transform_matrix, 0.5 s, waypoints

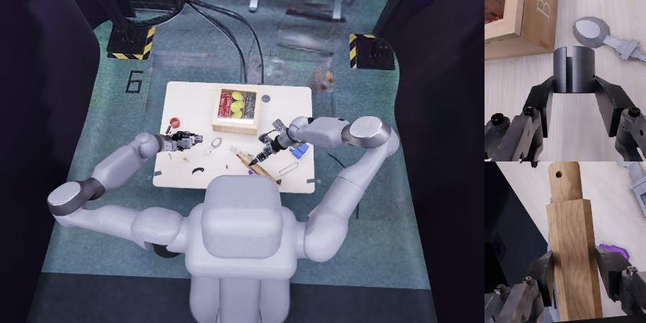R 361 -37 103, -29 63 -72, 62 -45 -64, 40. L 474 242 91, 42 -54 -73, -86 0 -50, 36. Camera -40 0 1374, 30 1 -95, 4 -100 0
right matrix: 0.730 0.617 -0.295 0.361 0.636 -0.452 0.626 -0.037 0.253 -0.644 -0.722 0.103; gripper: 0.040
left matrix: -0.271 -0.864 0.425 0.474 -0.842 -0.001 -0.540 0.242 0.467 -0.504 -0.727 0.091; gripper: 0.036

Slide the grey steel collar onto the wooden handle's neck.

right matrix: 0.710 0.616 -0.342 0.363 0.662 -0.417 0.623 -0.038 0.241 -0.668 -0.704 0.102; gripper: 0.000
left matrix: -0.463 -0.770 0.440 0.458 -0.777 0.113 -0.620 0.190 0.427 -0.629 -0.650 0.099; gripper: 0.000
